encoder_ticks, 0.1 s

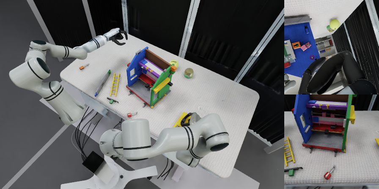R joints 44 -76 -24 -94 -54 73 19, 358 -276 42, 2 80 -60, 100 -3 -2, 19, tips -15 98 107, -32 116 133, -29 87 77, -41 86 60, -60 81 54. L joints -29 -87 -46 -68 -99 -30 -201, 567 269 193, 30 -91 -30, 93 21 30, 25, tips 16 95 111, 41 115 137, 36 84 80, 48 85 63, 64 81 53. Camera -136 -338 976, 46 31 -83, 57 -82 0
2552,1180,1769,980,1431,2884,2267,19,-15,98,107,-32,116,133,-29,87,77,-41,86,60,-60,81,54,1721,1064,1530,1278,917,1703,-244,25,16,95,111,41,115,137,36,84,80,48,85,63,64,81,53

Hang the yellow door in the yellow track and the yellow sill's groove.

2580,1224,1784,929,1467,2839,2317,0,-15,98,107,-32,116,133,-29,87,77,-41,86,60,-60,81,54,1721,1064,1530,1278,917,1703,-244,31,16,95,110,41,114,137,36,84,80,48,85,63,64,81,53
